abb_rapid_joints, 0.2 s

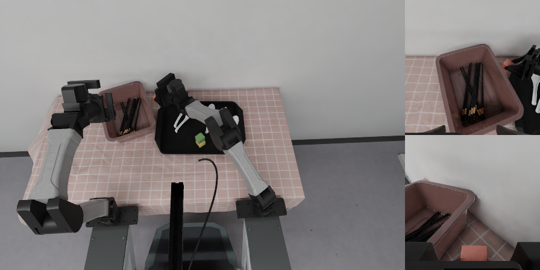R joints 33 152 118 14 -18 2, 554 130 56, 58 75 -31, 76 -64 -13, 32. L joints 0 71 72 -41 1 0, 335 294 250, 76 -2 -65, -1 -100 2, 73. Camera -171 -49 979, 48 -3 -88, -6 -100 0
T_ROB_R: MoveAbsJ [33.0,151.6,118.4,14.1,-17.8,1.7], vmax, fine, tool0;
T_ROB_R: g_MoveTo 32.1;
T_ROB_L: MoveAbsJ [-0.2,71.3,71.7,-41.2,1.0,-0.2], vmax, fine, tool0;
T_ROB_L: g_MoveTo 73.1;

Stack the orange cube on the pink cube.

T_ROB_R: MoveAbsJ [28.6,133.3,92.1,24.4,-12.2,3.6], vmax, fine, tool0;
T_ROB_R: g_MoveTo 22.1;
T_ROB_L: g_MoveTo 73.7;
